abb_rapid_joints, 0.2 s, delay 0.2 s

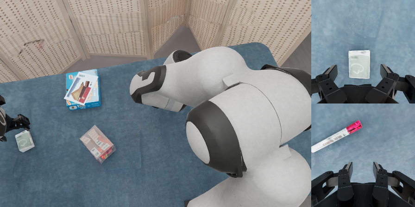R joints 3 8 10 -148 36 164 53, 461 -144 77, 13 22 -97, -88 47 -1, 40. L joints 10 9 11 -146 -5 154 -37, 425 419 69, 0 -1 -100, 30 -96 1, 82. Camera 9 -48 999, 42 -9 -90, -20 -98 0
T_ROB_R: MoveAbsJ [2.9,8.2,10.3,-148.3,35.6,164.0,52.6], vmax, fine, tool0;
T_ROB_R: g_MoveTo 40.4;
T_ROB_L: MoveAbsJ [10.4,8.7,10.8,-145.7,-4.6,154.1,-37.0], vmax, fine, tool0;
T_ROB_L: g_MoveTo 82.3;

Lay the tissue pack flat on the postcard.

T_ROB_R: MoveAbsJ [-3.3,-6.7,2.9,-166.2,14.0,161.4,97.2], vmax, fine, tool0;
T_ROB_L: MoveAbsJ [10.2,6.8,11.3,-147.8,-3.2,154.4,-38.9], vmax, fine, tool0;
T_ROB_L: g_MoveTo 81.9;
